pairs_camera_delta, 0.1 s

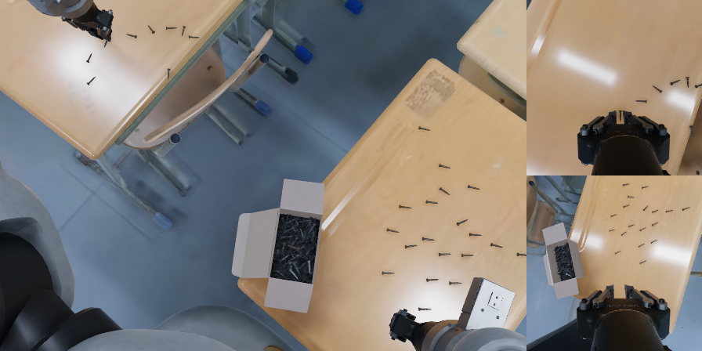R 202 216 860, -8 7 99, 90 43 4, 20. L -310 -272 1152, 5 13 99, 96 27 -8, 14. Camera 1029, 0 -30 -95

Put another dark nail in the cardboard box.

R: position x=+0 y=+0 z=+0 grip=-1 | L: position x=+1 y=+1 z=+1 rotation rx=+0.0 ry=+0.0 rz=-0.1 grip=-5
